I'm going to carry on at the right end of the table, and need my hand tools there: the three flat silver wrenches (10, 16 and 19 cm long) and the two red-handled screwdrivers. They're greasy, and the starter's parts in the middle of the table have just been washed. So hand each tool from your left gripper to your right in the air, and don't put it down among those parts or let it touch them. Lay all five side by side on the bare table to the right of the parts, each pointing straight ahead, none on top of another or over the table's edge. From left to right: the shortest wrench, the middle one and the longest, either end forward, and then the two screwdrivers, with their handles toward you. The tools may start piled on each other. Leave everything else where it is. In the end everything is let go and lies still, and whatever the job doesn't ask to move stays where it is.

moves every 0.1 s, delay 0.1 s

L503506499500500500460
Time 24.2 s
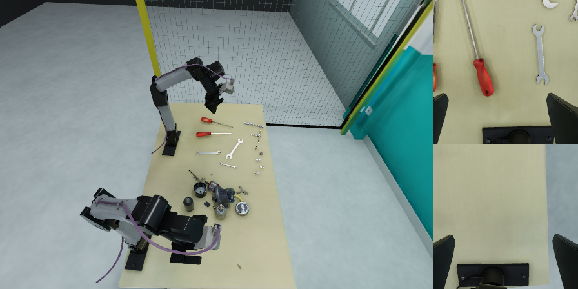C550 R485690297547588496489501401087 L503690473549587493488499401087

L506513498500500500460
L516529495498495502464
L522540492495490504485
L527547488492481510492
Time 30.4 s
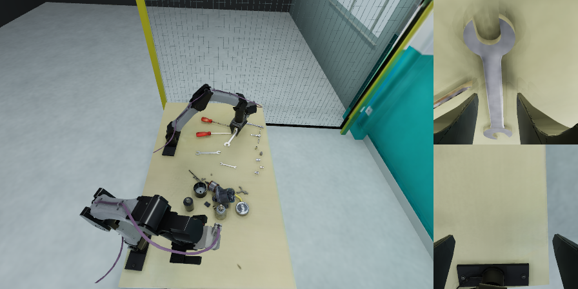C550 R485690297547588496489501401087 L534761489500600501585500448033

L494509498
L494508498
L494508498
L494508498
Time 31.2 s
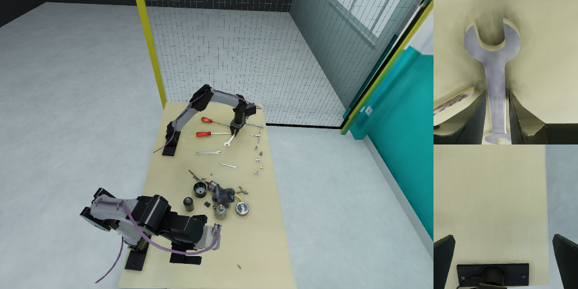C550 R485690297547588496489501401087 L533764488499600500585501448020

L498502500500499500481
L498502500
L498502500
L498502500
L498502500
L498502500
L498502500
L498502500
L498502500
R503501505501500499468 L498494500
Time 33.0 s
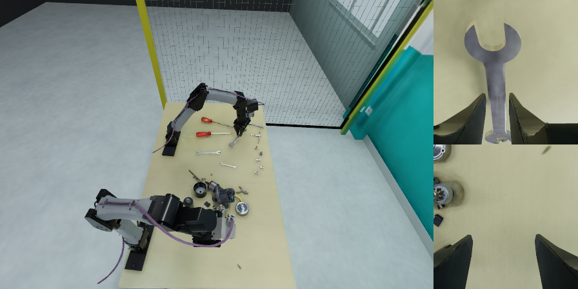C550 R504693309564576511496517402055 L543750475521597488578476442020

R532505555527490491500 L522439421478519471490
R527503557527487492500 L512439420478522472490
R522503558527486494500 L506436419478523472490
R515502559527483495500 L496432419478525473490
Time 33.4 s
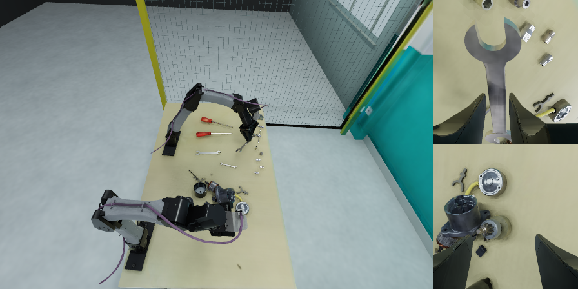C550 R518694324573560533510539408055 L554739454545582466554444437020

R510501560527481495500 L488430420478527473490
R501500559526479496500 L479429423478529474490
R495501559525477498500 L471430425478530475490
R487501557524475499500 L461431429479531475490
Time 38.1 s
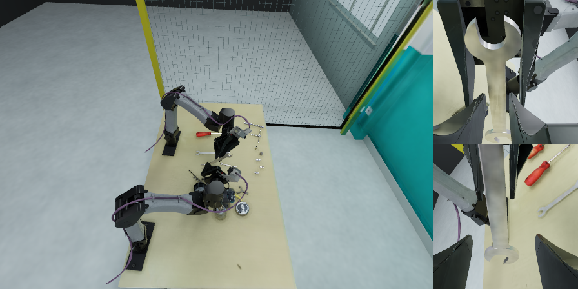C550 R499700386506502600567574494055 L507693387492500400431428506020

R508491506501503497500
R509489506501503496500
R509488507501503496500
R509487506501503495500
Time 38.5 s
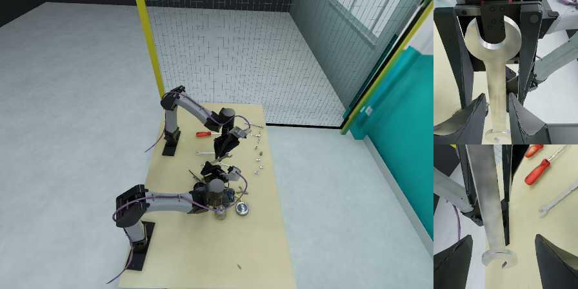C550 R499701388506503600566575494055 L507693387492500400431428506020

R509487504502503495500
R509487501502503495484
R509488501501502496484
R508488501501502497491
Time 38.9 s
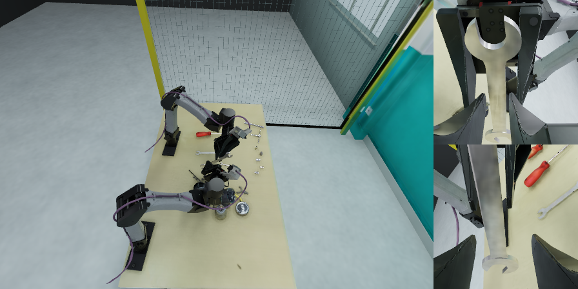C550 R499701389507503600566575494044 L508693387492500400431428506020

R508488501501502496500
R506490500501502496500
R505493500501502498500
R503496500501501498460
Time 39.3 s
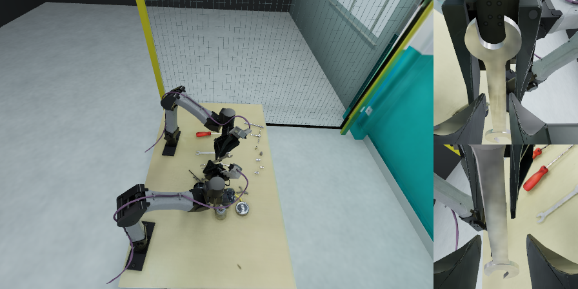C550 R501699389508502600567573493039 L508693387492500400431428506020

R502497500501501499460
R502500499500501500481
R501500499500501500481
R501500500500501500481
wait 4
L499500500500500500516
L499500500500500500516
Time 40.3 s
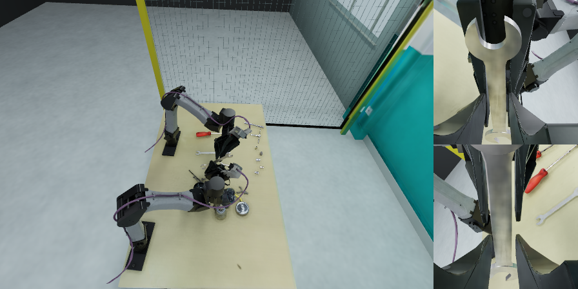C550 R501698389508501600569573493020 L508693387492500400431428505020

L499500500500500500514
R498500499
R497500499
R496500500
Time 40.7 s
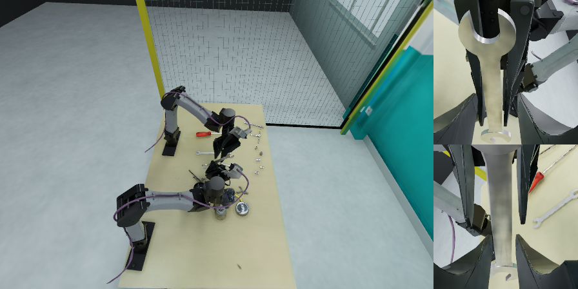C550 R502698389511501599568572491020 L508693387492500400432427505035

R496498492 L501501507501500500518
R498497484500500500490 L502501514501499500518
R508493470497508502490 L513509521504492505510
R519488457494517503490 L523515527507485509500
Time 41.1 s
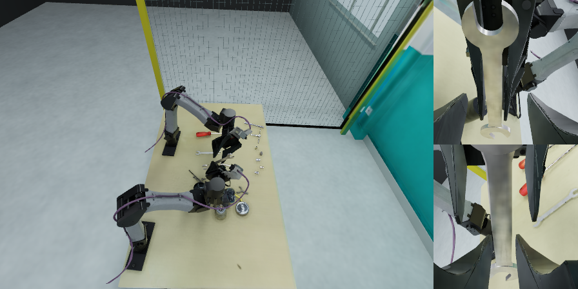C550 R503699387512502599567574490020 L508694388493501400434425504052

R527488450489525502490 L531525527511478511500
R534485449486530498490 L535530524514474510500
R532492448480531497490 L533537524518473508478
R529502445477530499490 L531541526521473508478
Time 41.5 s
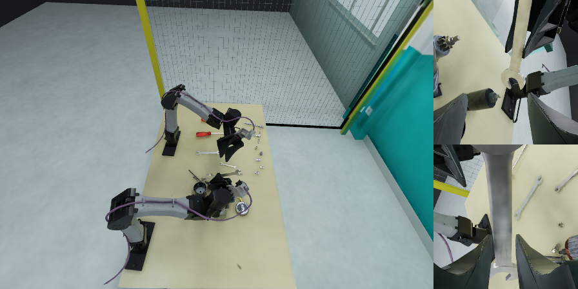C550 R511703369537523590543581461020 L516706396513519403456413477043

R520513441473527501490 L527543531524474506488
R513519438470524503490 L522544535527476506500
R501522436468520506490 L515544540529479505500
R493522436467516507490 L510543543531482505500
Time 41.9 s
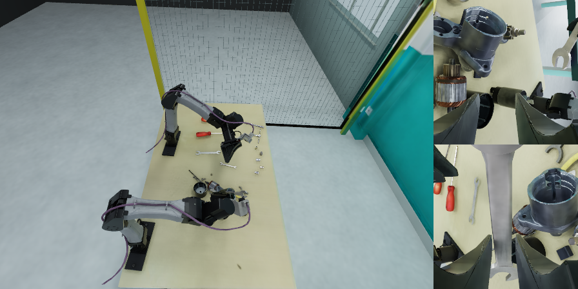C550 R513713354550552570519572433020 L519721403526545415478417449031

R484522436467512509490 L504540547532486504500
R478522436468509511490 L500537550533489504500
R471523438468505514490 L495533553533492505500
R466524439469502517490 L491530554534495506500
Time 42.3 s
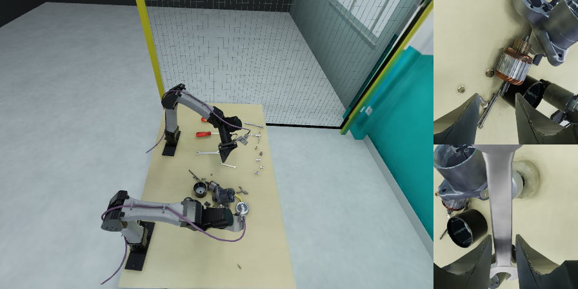C550 R503725332540583538493544411020 L513739418524578442500440420031

R463528441471498520490 L486526556534498506500
R461532442472496523490 L483525558534500508500
R464544448476494524490 L479523559534502509500
R467553454479493524490 L478521559533504510500
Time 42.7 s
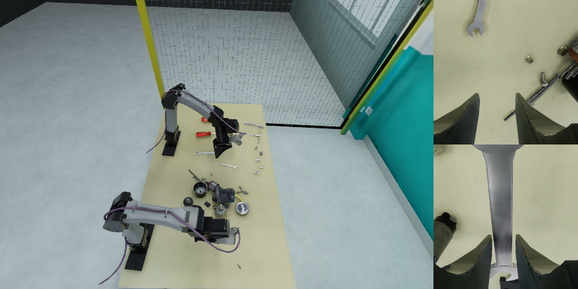C550 R491735316517598513487516402020 L503747434511595471507470405031

R473559467485494520490 L482522552529506509500
R480560478490495515490 L485524546525506508500
R487543488495496508490 L490523533518504506500
R488529493497498506490 L491522524512503505500
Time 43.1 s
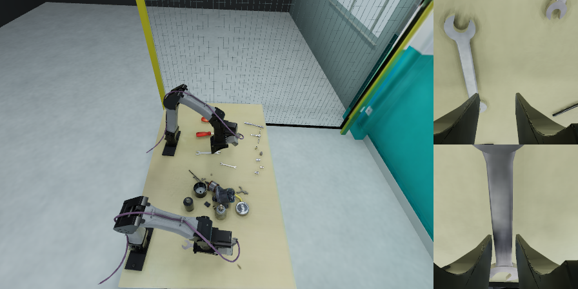C550 R486753309502600502490502401020 L498752445503600493504493400031

R490515495499499504490 L493516516507502504500
R491509496499499504490 L494510512505501503500
R490507497500499504490 L497507510504500502500
R491506498500499504490 L498506509503500502500
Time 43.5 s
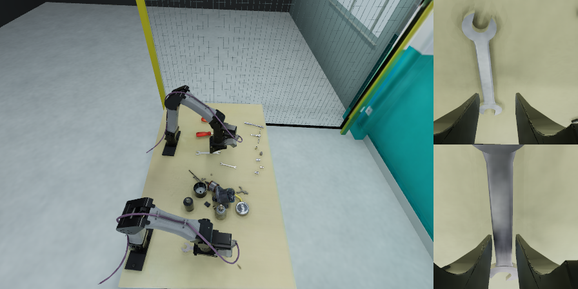C550 R486755308501600501490501400020 L497755447500600497503497400031

R491506498500499504490 L498506508503500502500
R491506498500499504490 L498506508503500502500
R492505498500500503490 L497505507
R495503499 L498503504
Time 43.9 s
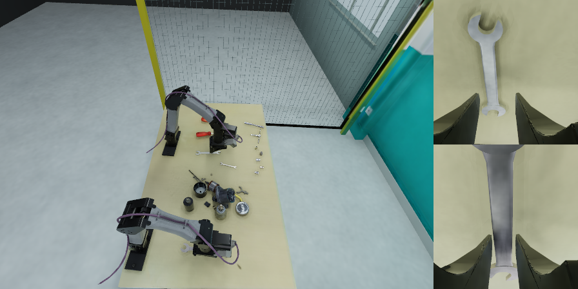C550 R484757308499600501491501400020 L496756449499600500503500400031

R497501500 L499501502
hold
hold
hold
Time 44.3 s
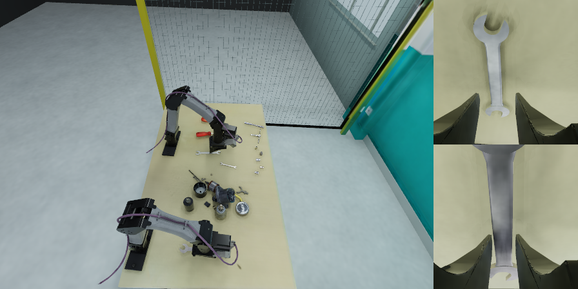C550 R484757308498600501491501400020 L496756449499600500502500400031

hold
R500505500 L500506502
R500510500 L501511503
R501510500 L500510503
R500510500 L499509501
R501509499 L500507500
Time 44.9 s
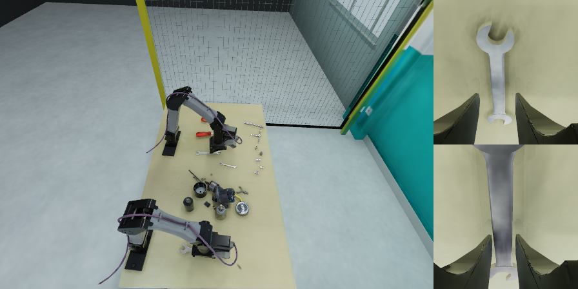C550 R483760308498600501491501400020 L496759450498600501503501400031

R501509499 L500508500
R501509500 L499508500
R501507500 L500507500
R501507500 L500506500
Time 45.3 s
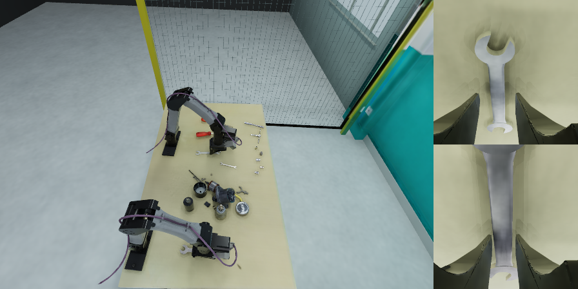C550 R483762308498600501491501400020 L496762450499600500503501400031

R502507500 L500506500
R502506500 L500504500
R501503500 L500502500
R501503500
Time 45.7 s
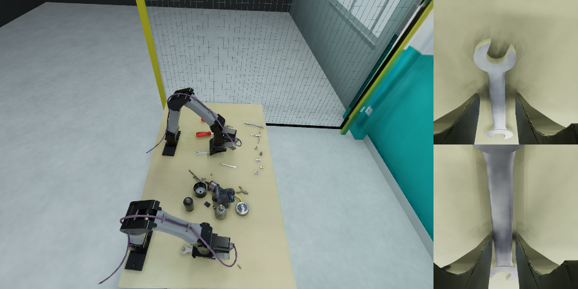C550 R483764308498600501491501400020 L496764450498600501503501400031

R501503500
R501503500
R501503500
R501503500500501500514 L500500499499500500469
R501503500500501500512 L500500499500500500469
R501503500500501500510 L500500500500499500484
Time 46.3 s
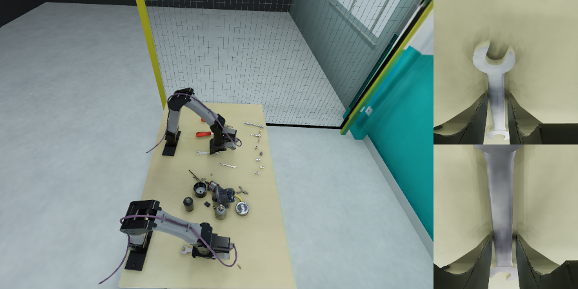C550 R483764308498600502491501400026 L496764450499600500502500400017

R501503499 L500500500500499500483
R501503499 L500500500500499500483
R501503499
R500503499
R500503499
R500503499
R500503499
R500503499
R500503499
R500503499
R500503499
R500495499 L500493499
R501487499 L500485499
R508467505502501494500 L506465493495499495490
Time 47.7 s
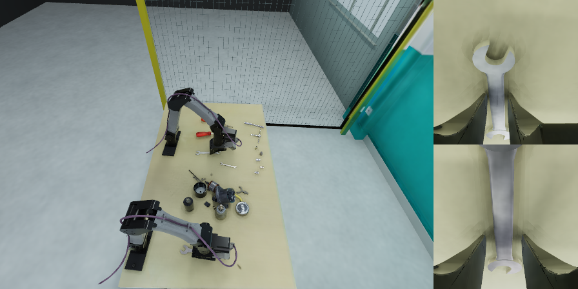C550 R483764308498600502491502400031 L496764450498600501503501400018

R518448511505502488500 L515446485491499490490
R539436524511504475500 L533433468482498480490
R553432536517505467500 L543430454475497474490
R554437547524504466521 L541435445469499475490
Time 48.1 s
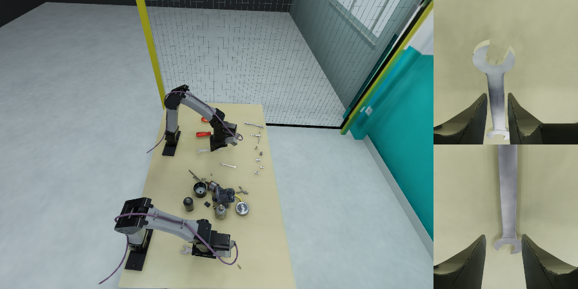C550 R489751310511599506488508401031 L501750446509599491505491401018

R553441556528502467521 L538439441467501477490
R547440561531498469512 L533438438465504479490
R543436564533495470500 L529434436464506479490
R534431566534491472500 L523428434463510479490
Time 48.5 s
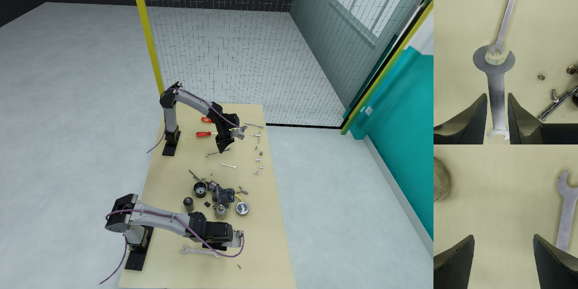C550 R505740322541588525492531405052 L513740434530590467503465406018

R526430568535488475500 L517423435462513480490
R513429569535484478500 L507420437463517481490
R503430569535480480500 L500418439463520482490
R489433568534475482500 L490417442464524483490
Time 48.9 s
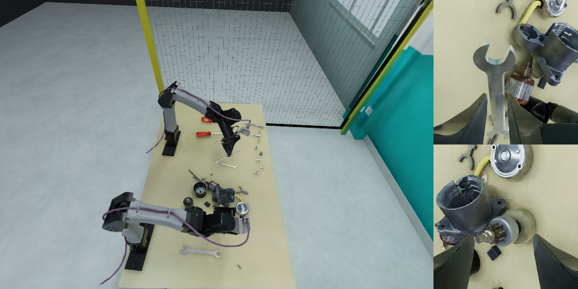C550 R520721341562556556518559421052 L525723415545560434481434427018

R479436566532471485500 L481419446466527483490
R465442563529467488500 L469425452469531484490
R457446561527463489500 L460432457471535485490
R448459557523460492500 L451447464476538488490
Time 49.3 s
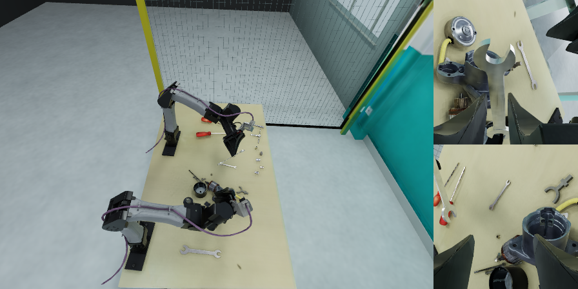C550 R519705359552522582551570449052 L525701400537524410450424459018

R442471553519458495500 L445462469480539490490
R446490547513462501500 L447484473487537494490
R453503543508467506500 L451498478492534498490
R466505534504477507500 L462504481496526501490
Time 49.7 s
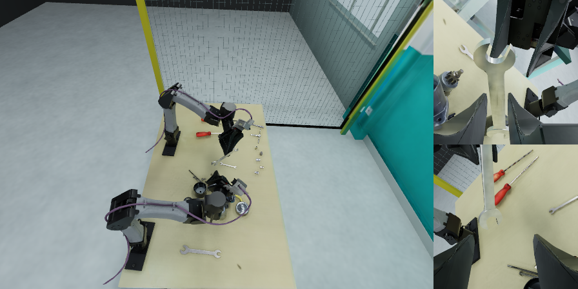C550 R508698374525504597570568480052 L516692392512503401431428489018

R477502526502486506500 L471504484498518502490
R485498514501492503500 L479501489499512501490
R489496508501494502500 L484498493499508500490
R492495504501495501500 L488497496500506500490
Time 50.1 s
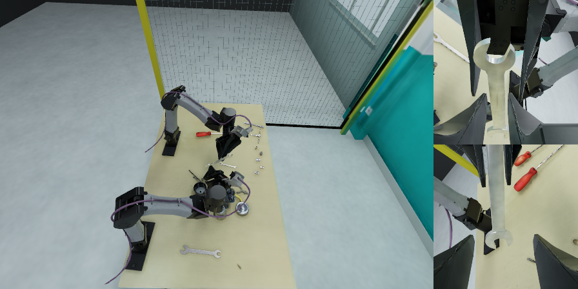C550 R503700381512502599569572490052 L511693388497500400431428502018

R492496504501496501500 L489498497500505500490
R491495504500496500500 L489497497500505500490
R491496504500496500500 L490497496500505499490
R492495503500496500500 L491497497500504499490
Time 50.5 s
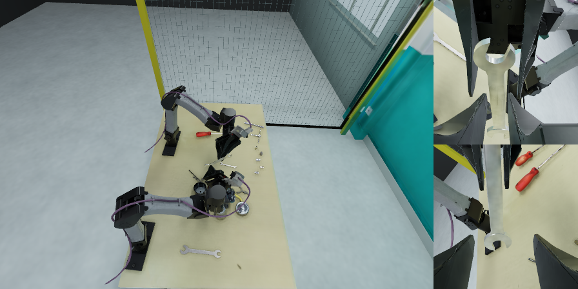C550 R503700381511502599568573491052 L510693387495500400432427503018

R495494502500497499500 L494497498
R497494501 L498496500
R499494501 L499496500
R500493500501500497500 L500496500
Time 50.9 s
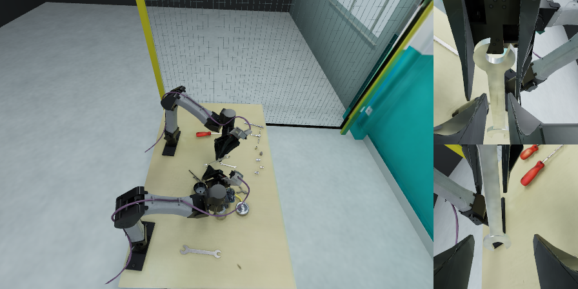C550 R501700382508502600567574493052 L508694387492501400432426505018

R501493500501500497500 L500496500
R501494500 L500496500
R501494500 L500496500
R500495500 L500496500
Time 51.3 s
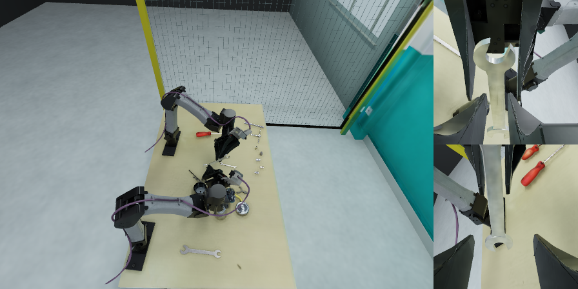C550 R501700382508502600568573493052 L508694387492501400432427505018

R500497500 L500496500
R500498500 L500496500
L500496500
L500496500
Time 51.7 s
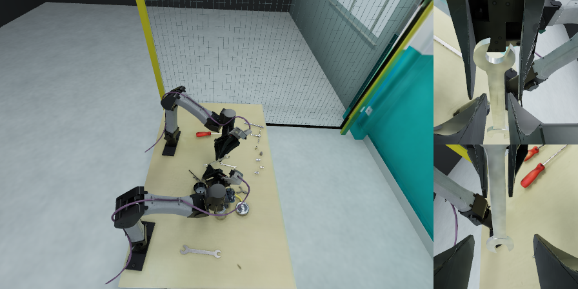C550 R501699382508502600568573493052 L508694387492501400432427505018

L500496500
L500496500
L500497500
L500498500
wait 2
R500500505
R501501509
R501501509
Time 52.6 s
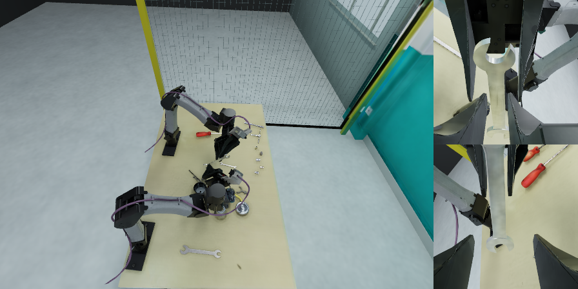C550 R501699383507501600569572494052 L508693387492500400431428505018

R503502509
R505504508
R506505509500503502500
R507506510500503502500
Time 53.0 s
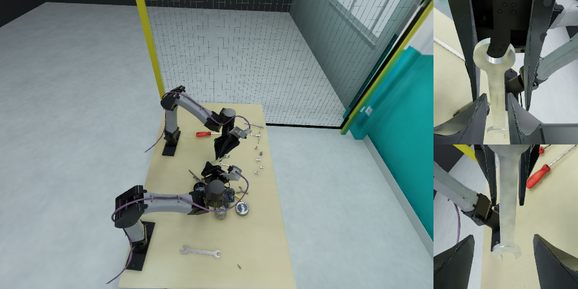C550 R500697386505501600570571496052 L508693387492500400431428505018

R507508507499503503500
R508509506499503503500
R508510506499502503500
R508511506499502503500
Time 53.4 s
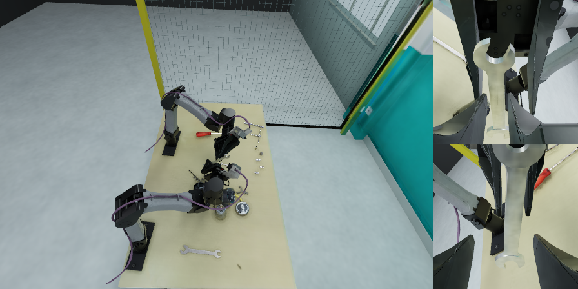C550 R500696388506500600571571496052 L508693387492500400431428505018

R508511504499502504500
R508513503499502504484
R508513502499502504484
R508513502499502504491
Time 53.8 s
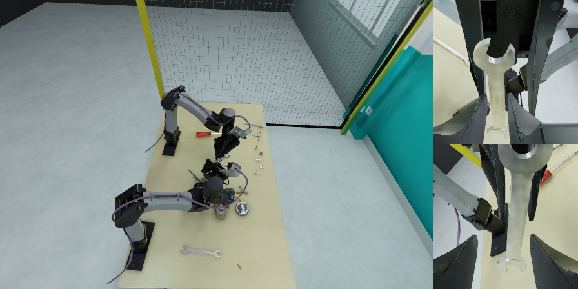C550 R500696388506500600571570496041 L508693387492500400431428505018

R508514502498502504500
R507512502499502504500
R504508501
R502504500499500501463
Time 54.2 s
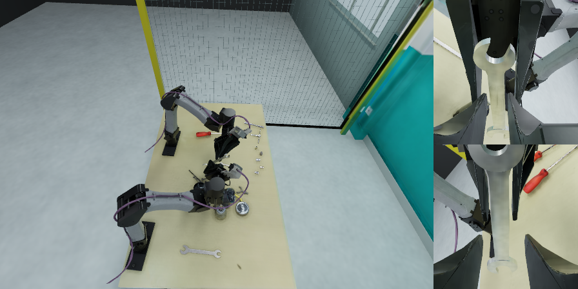C550 R501699389508501600569572494036 L508693387492500400431428505018

R500502500499500500463
R501504500499501500483
R501504500500501500483
R500504500500501500483
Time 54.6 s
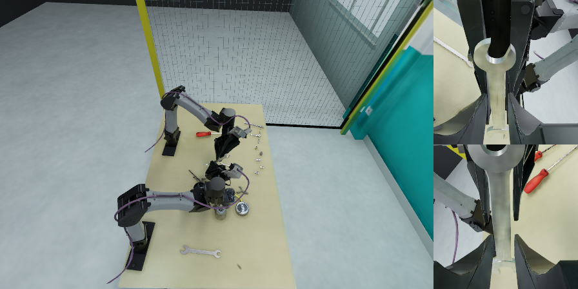C550 R501698389507501600569572494018 L508693387493500400430428505018

R500504500
R500504500
R500504500
R500504500
R500504500
R500504500
R500504500
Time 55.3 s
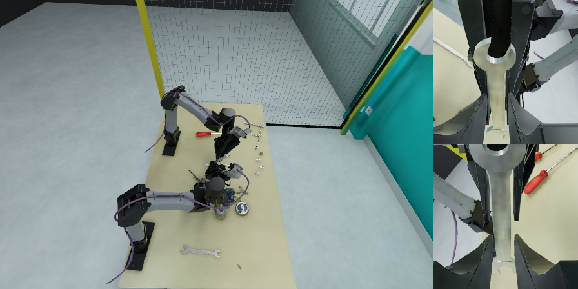C550 R501698389507500600569572495018 L508693387493500400430428505018

R500504500
R500504500 L499501500500501501516
R500504500 L499501500500501501516
R500503500 L499501500500501501513
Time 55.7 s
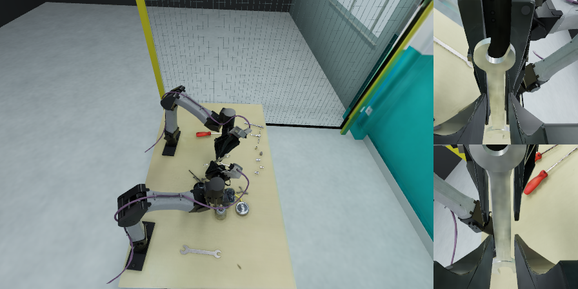C550 R502699389509501600569572493018 L508692387492500400431428505032

L500502500
L500502500
R499499499 L500502500
R499497492 L502501507500500500518
R499494484499500500490 L504500514500499500518
